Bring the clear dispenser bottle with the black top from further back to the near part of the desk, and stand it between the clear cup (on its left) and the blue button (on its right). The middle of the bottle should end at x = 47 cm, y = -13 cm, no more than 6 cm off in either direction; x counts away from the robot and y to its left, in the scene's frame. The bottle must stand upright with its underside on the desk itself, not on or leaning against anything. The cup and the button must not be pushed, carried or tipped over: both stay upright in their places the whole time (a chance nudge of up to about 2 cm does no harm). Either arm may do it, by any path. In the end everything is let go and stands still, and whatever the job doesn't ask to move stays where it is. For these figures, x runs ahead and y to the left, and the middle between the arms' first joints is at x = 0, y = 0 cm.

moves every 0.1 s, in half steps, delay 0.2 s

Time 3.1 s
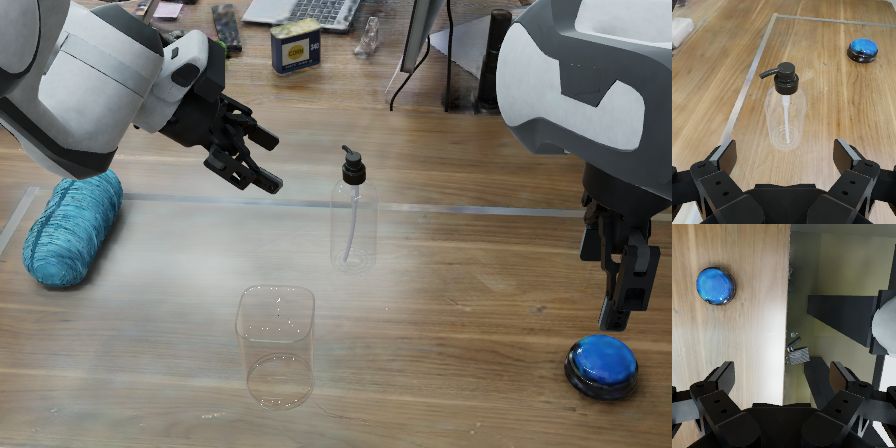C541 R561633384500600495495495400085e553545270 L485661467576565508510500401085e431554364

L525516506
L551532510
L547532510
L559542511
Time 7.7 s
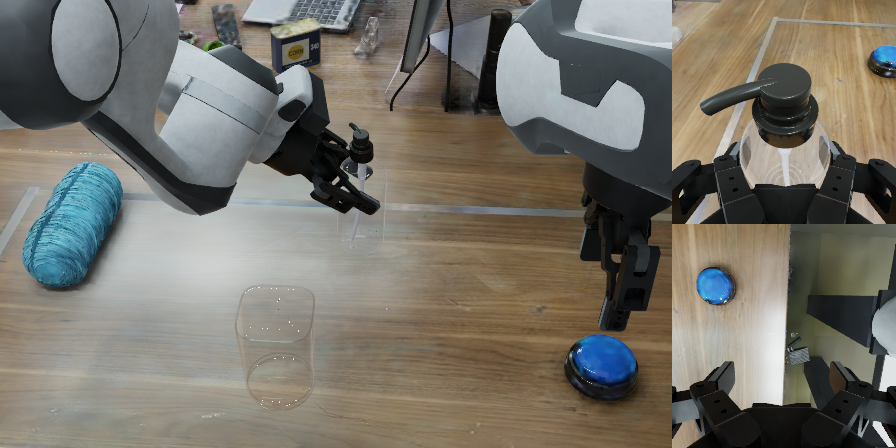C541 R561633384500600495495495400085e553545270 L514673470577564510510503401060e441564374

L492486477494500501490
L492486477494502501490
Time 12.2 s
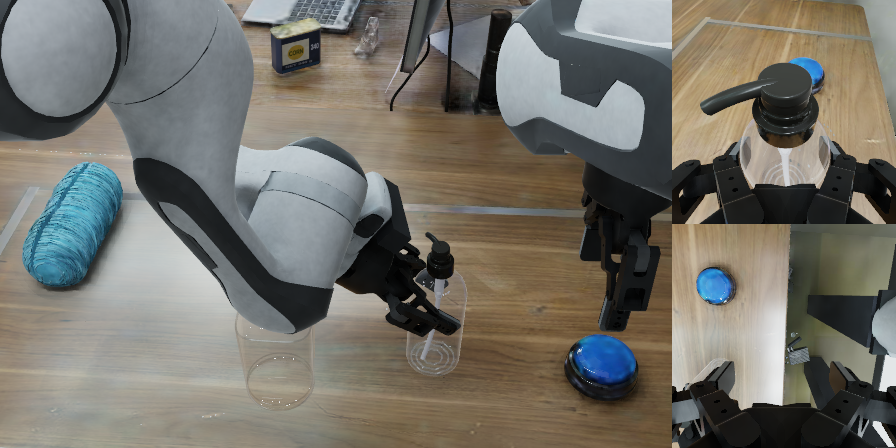C541 R561633384500600495495495400085e553545270 L536679423577563506510497401060e448553359

L513514513
L513514513506498503490
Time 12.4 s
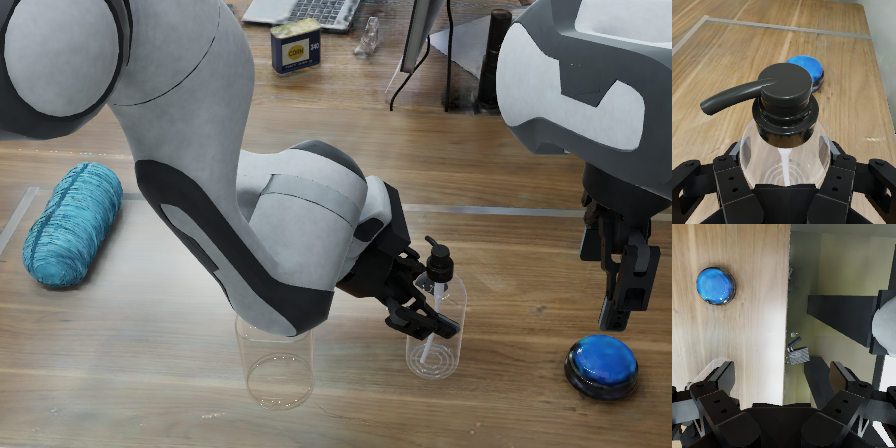C541 R561633384500600495495495400085e553545270 L535680423577564506510497400060e448553359

L513512513506498501490
L513512513
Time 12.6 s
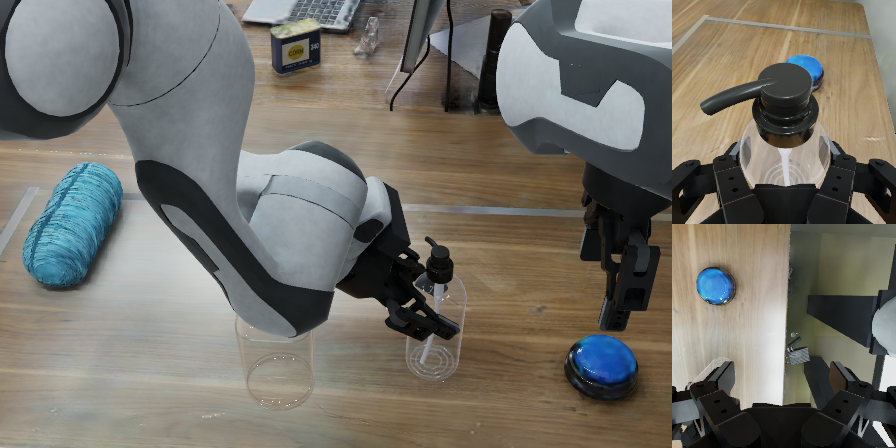C541 R561633384500600495495495400085e553545270 L535680423577564506510497400060e448553359

L515512513
L515512513
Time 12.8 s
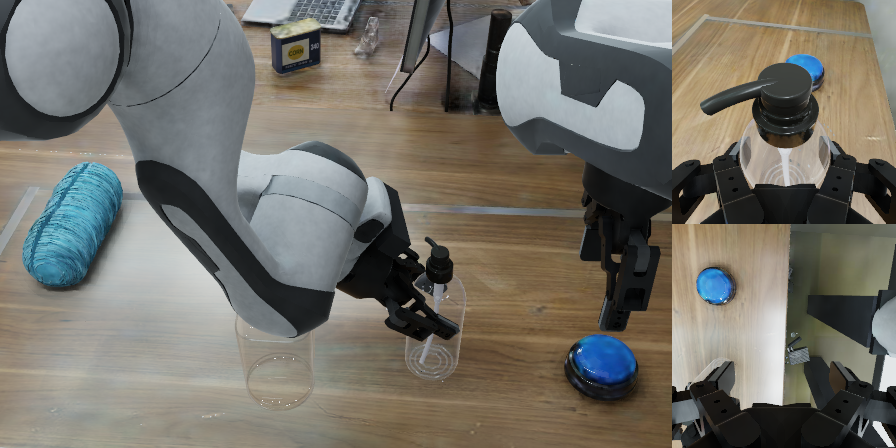C541 R561633384500600495495495400085e553545270 L535680423577564506510498401060e448553359

L513512513
L513512513
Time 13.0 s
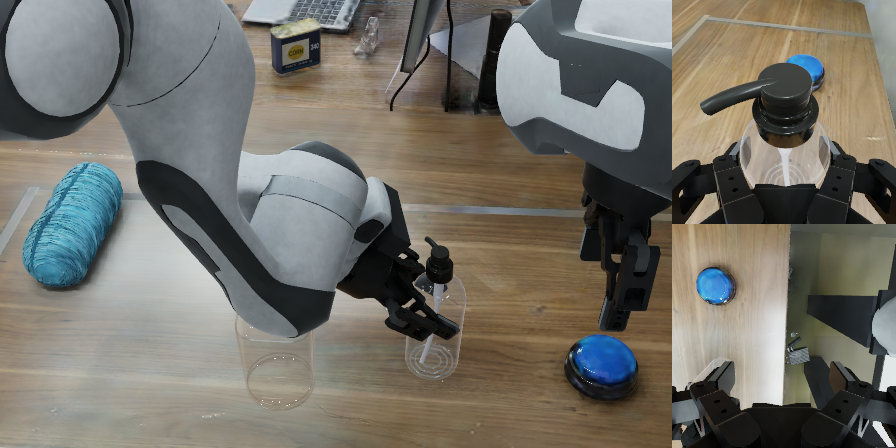C541 R561633384500600495495495400085e553545270 L535680423577564506510498401060e448553359

L515512513
L513512513
L513512513
L515512513
L513514513
L513514513
L515514513
L515514513
L513514513
L513514513
L513514513
L513514513
L515512513
L515512511
L513508509
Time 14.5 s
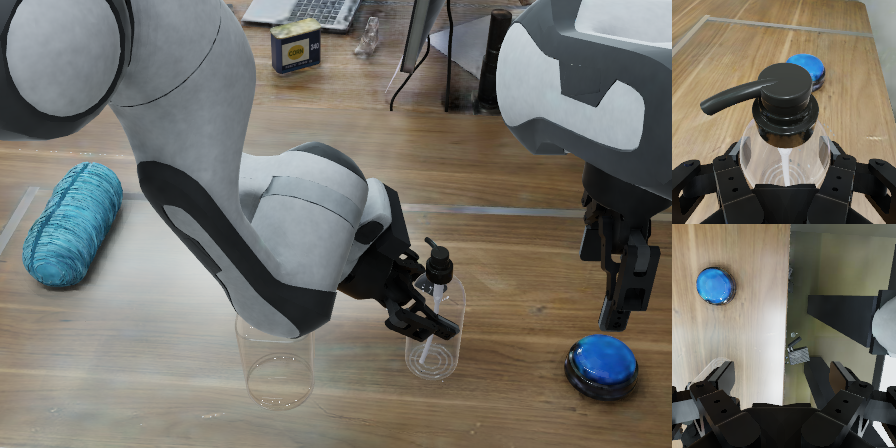C541 R561633384500600495495495400085e553545270 L536681423577564507510499401060e449553360

L509506507
L507506507
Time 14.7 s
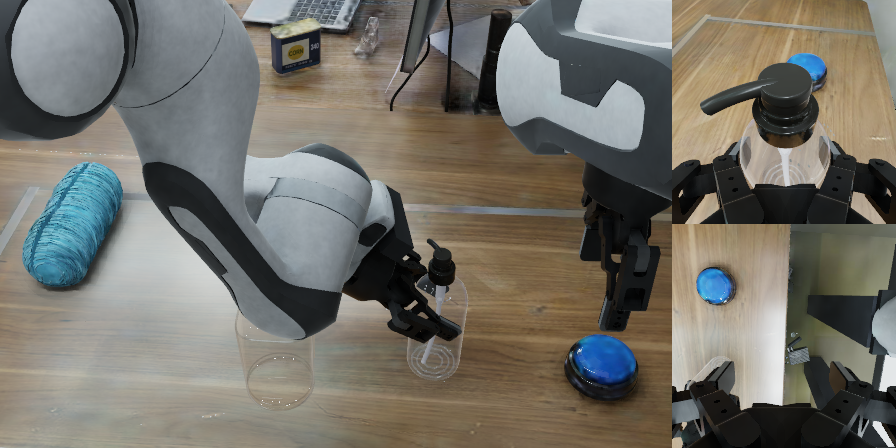C541 R561633384500600495495495400085e553545270 L536681423577564507510499401060e449554360

L504506506
L504506506
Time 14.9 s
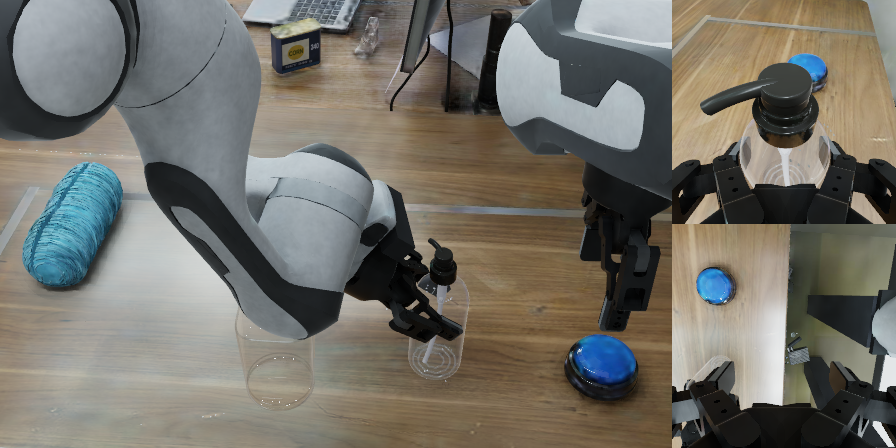C541 R561633384500600495495495400085e553545270 L537681424577564508510499401060e449554360

L504506506
L504506506
L504506506
L504506506
L504506504
L502506502
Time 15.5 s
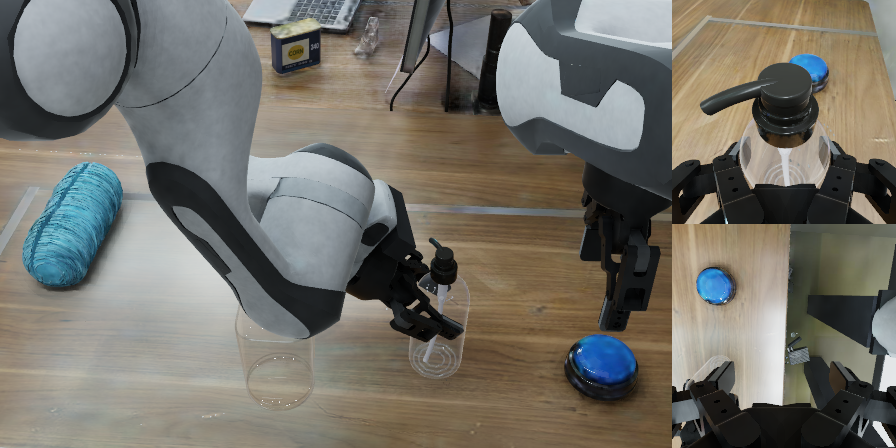C541 R561633384500600495495495400085e553545270 L537681424577564508510500401060e449554361

L500506500
L500506500
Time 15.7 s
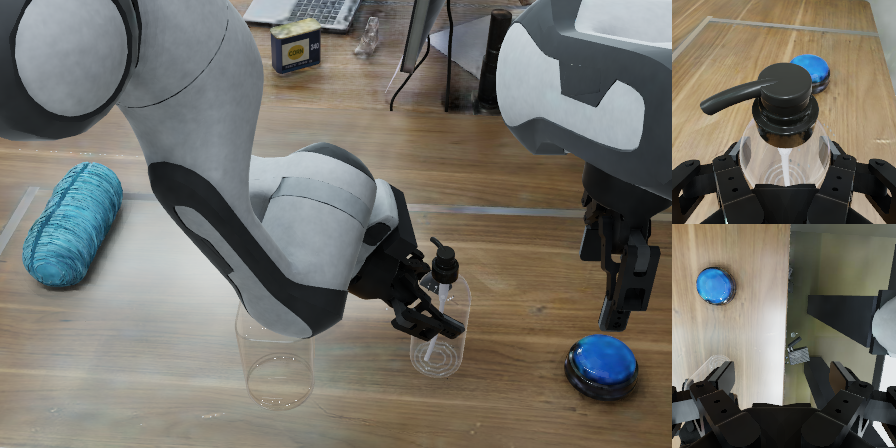C541 R561633384500600495495495400085e553545270 L537681424577564508511500401060e449554361

L500506500
L500504500
L500504500
L498504498
L498506498
L498506498
L498504498
L498504498498502502525
L498504498498502502525
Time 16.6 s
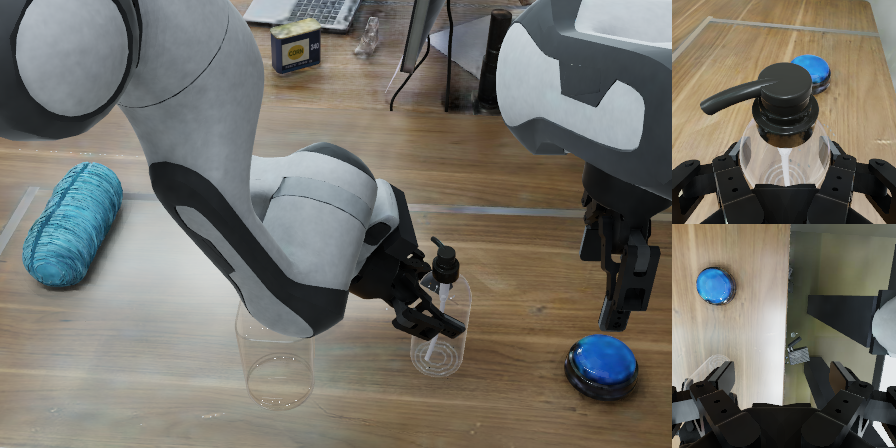C541 R561633384500600495495495400085e553545270 L537681424577564508511500401060e449555361

L498504498498502502525
L500502498498502502518
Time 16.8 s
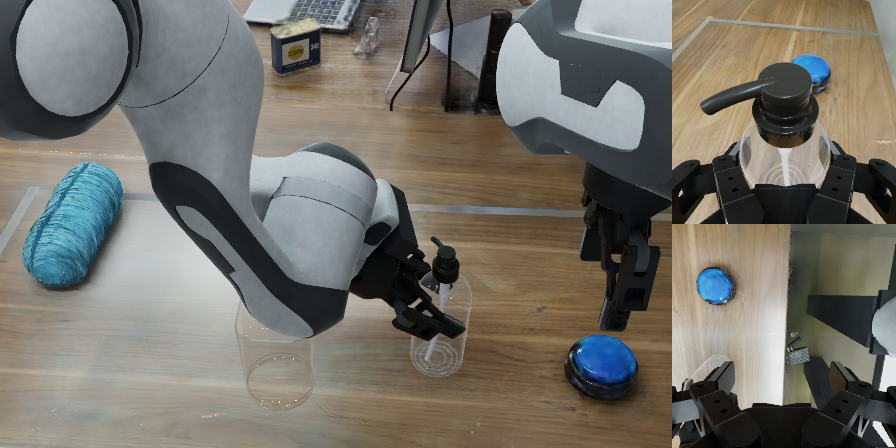C541 R561633384500600495495495400085e553545270 L537681424577564508511500401067e449555361

L486486499500502502510
L470470499
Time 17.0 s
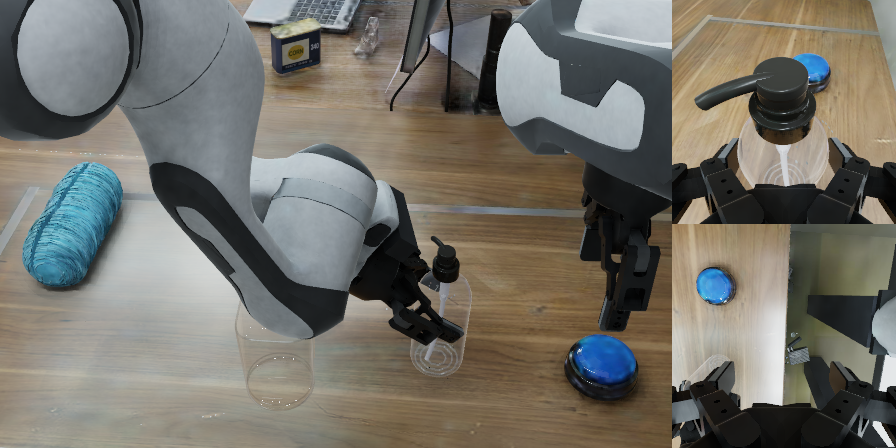C541 R561633384500600495495495400085e553545270 L537682424576564508510500401083e449555361

L443440495
L417410489
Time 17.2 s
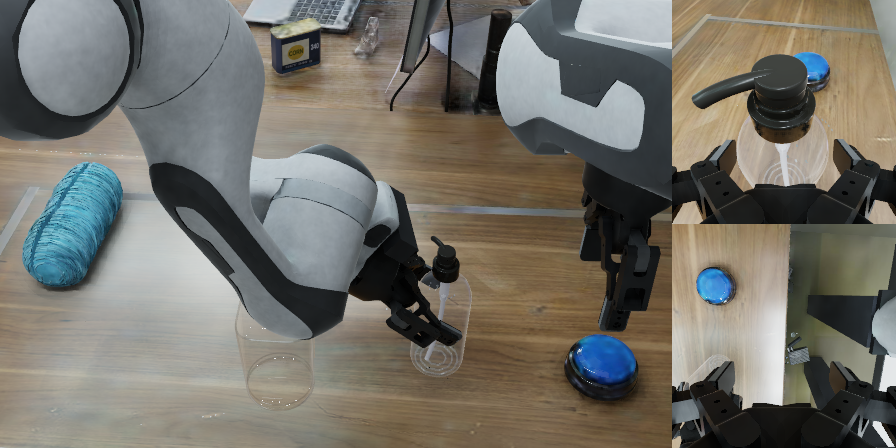C541 R561633384500600495495495400085e553545270 L537682425576564508510501400085e449555361

L402384480
L397368470
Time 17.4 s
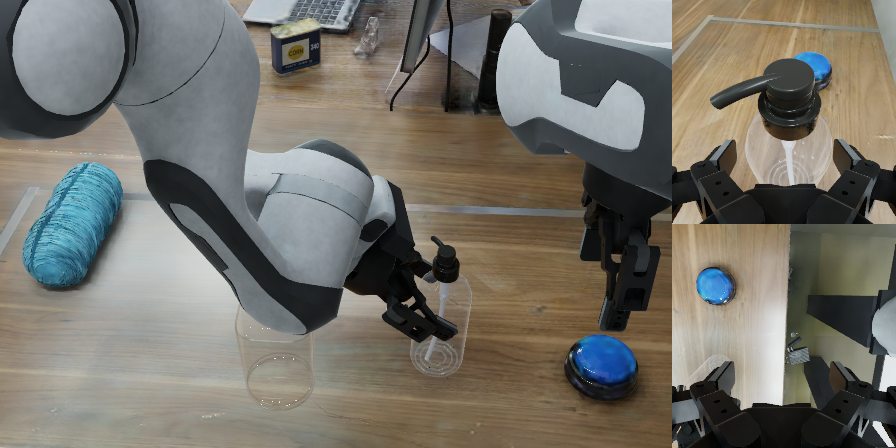C541 R561633384500600495495495400085e553545270 L534679426576565509510502400085e447552358

L421396464
L446432460494500499500
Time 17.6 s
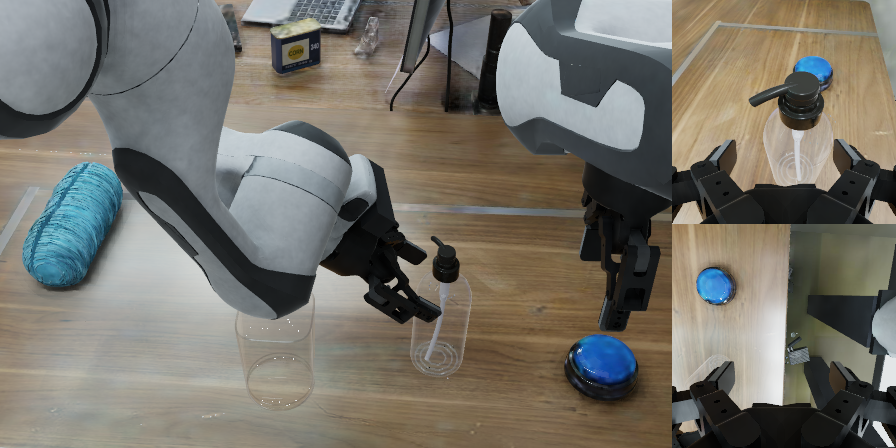C541 R561633384500600495495495400085e553545270 L528670428576564509510503401085e445548352

L468468458492500501500
L481488461492502501500
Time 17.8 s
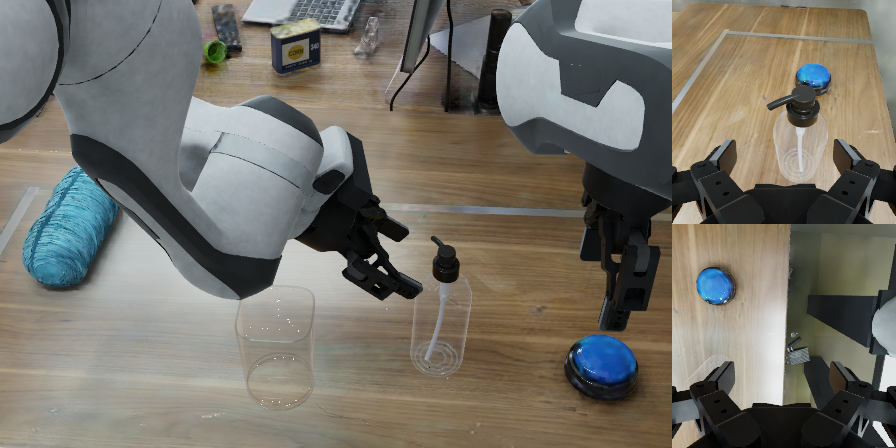C541 R561633384500600495495495400085e553545270 L523663427576564510511504401085e443545346

L485494469492502499500
L488494473492502499500
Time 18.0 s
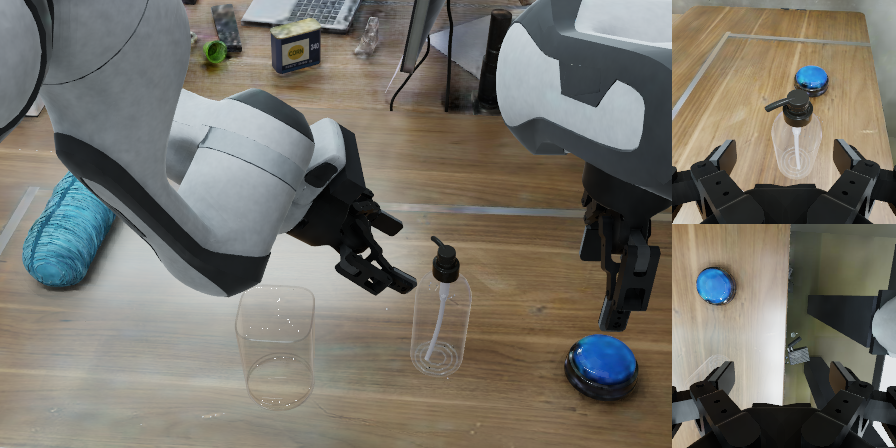C541 R561633384500600495495495400085e553545270 L522663426576564510511503401085e443544343

L488492477492502499500
L488490477494502499500
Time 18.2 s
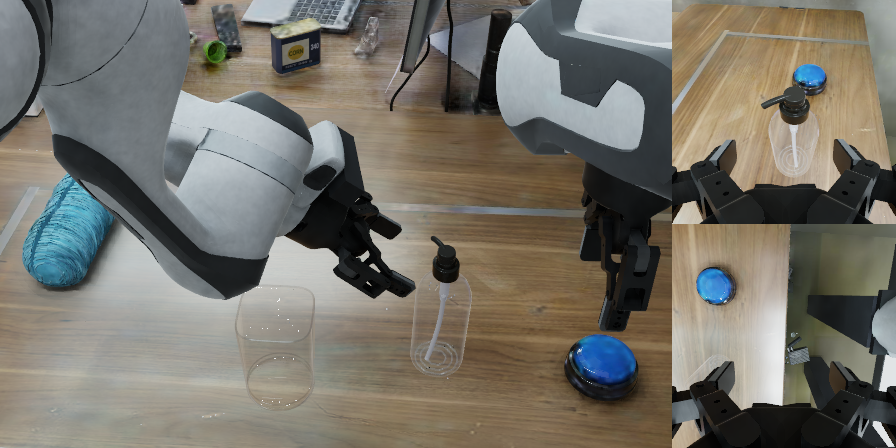C541 R561633384500600495495495400085e553545270 L522663425576564510511503401085e443543343

L488490479494502499500
L488490479494502499500
L488490479494502499500
L488490479494502499500
L488490479494502499500
L486490481
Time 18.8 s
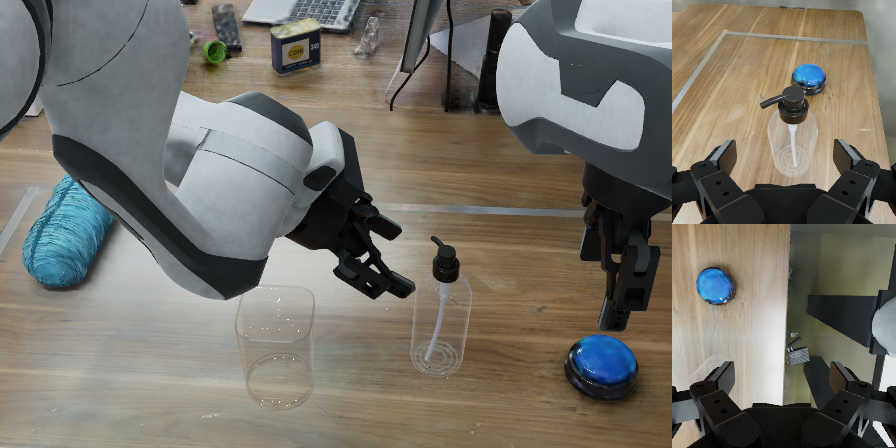C541 R561633384500600495495495400085e553545270 L523663425576564509510502401085e443543343

L489490487
L491492493
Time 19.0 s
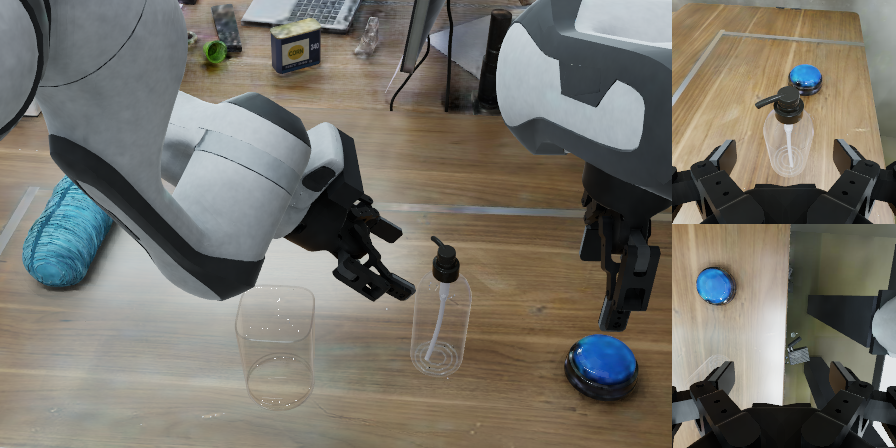C541 R561633384500600495495495400085e553545270 L522663424576564508509501400085e442543342

L496496496
L498498498
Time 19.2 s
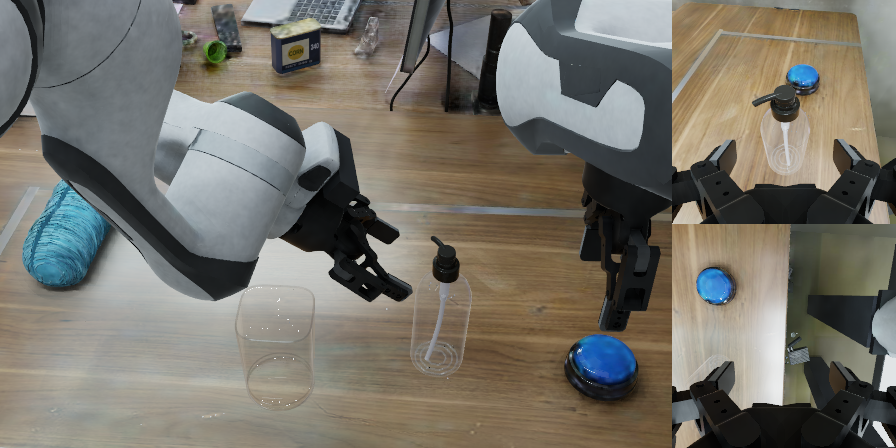C541 R561633384500600495495495400085e553545270 L521662423576564508510500400085e442543341

hold
hold
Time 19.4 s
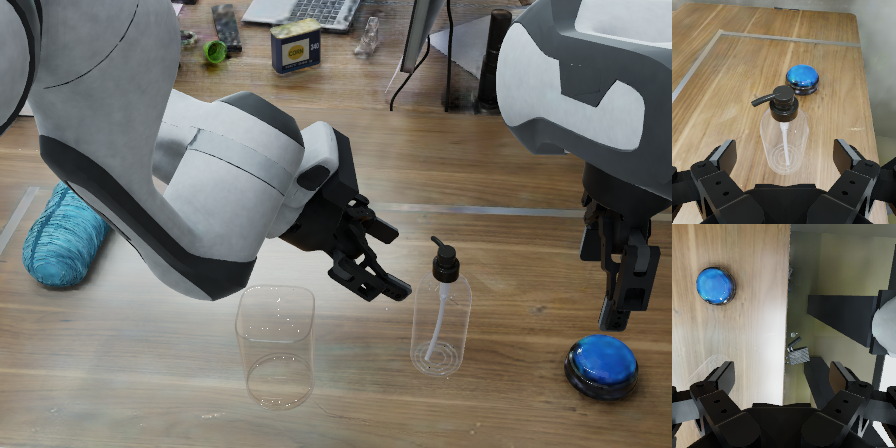C541 R561633384500600495495495400085e553545270 L521662423576564508510500400085e442543341

hold
hold
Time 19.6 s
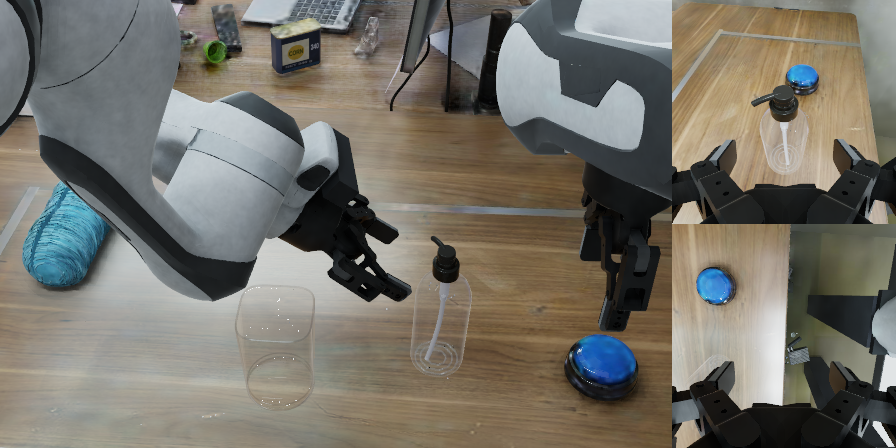C541 R561633384500600495495495400085e553545270 L521662423576564508510500400085e442543341

hold
hold
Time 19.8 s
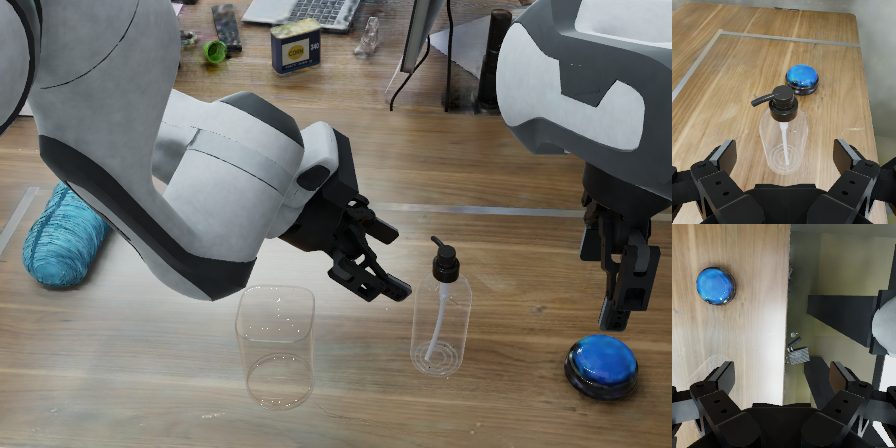C541 R561633384500600495495495400085e553545270 L521662423576564507510500400085e442543341

hold
hold
